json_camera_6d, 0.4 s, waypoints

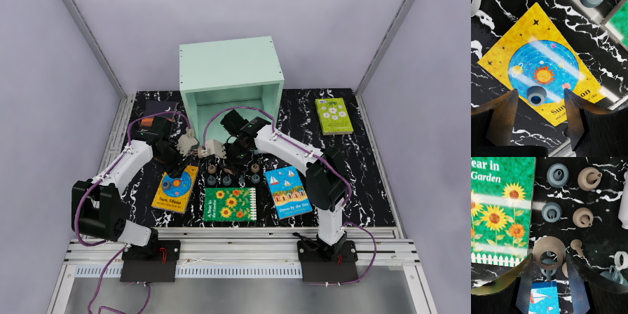R -10 38 941, -46 50 73, -14 -86 50, 37. L -227 52 964, 30 29 91, 62 67 -42, 53. Camera 957, -2 -51 -86
{"right": {"position": [-0.010, 0.038, 0.941], "rotation": [-0.878, -0.125, -0.462, -0.139, -0.856, 0.498], "gripper": 0.037}, "left": {"position": [-0.227, 0.052, 0.964], "rotation": [0.724, -0.689, -0.023, 0.620, 0.665, -0.416], "gripper": 0.053}}

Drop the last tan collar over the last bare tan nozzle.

{"right": {"position": [0.024, -0.004, 0.972], "rotation": [-0.857, -0.091, -0.508, -0.212, -0.835, 0.507], "gripper": 0.024}, "left": {"position": [-0.277, 0.083, 0.949], "rotation": [0.797, -0.596, -0.098, 0.495, 0.737, -0.460], "gripper": 0.054}}
